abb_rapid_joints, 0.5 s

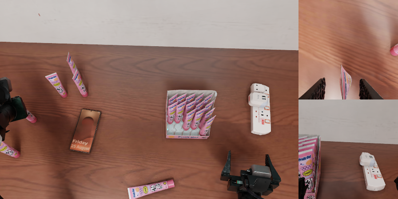R joints 4 1 1 -4 10 -7, 242 -267 196, 99 -12 -6, -11 -98 15, 96. L joints 28 95 65 -19 6 7, 397 452 148, 61 22 -76, 33 -94 -1, 34. Camera 75 -4 878, 44 2 -90, 4 -100 0
T_ROB_R: MoveAbsJ [4.2,1.0,1.5,-4.0,10.4,-7.3], vmax, fine, tool0;
T_ROB_R: g_MoveTo 95.6;
T_ROB_L: MoveAbsJ [27.5,95.4,64.8,-19.2,6.3,7.1], vmax, fine, tool0;
T_ROB_L: g_MoveTo 33.7;

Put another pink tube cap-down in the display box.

T_ROB_L: MoveAbsJ [27.5,95.9,64.8,-19.2,6.3,7.1], vmax, fine, tool0;
T_ROB_L: g_MoveTo 0.0;
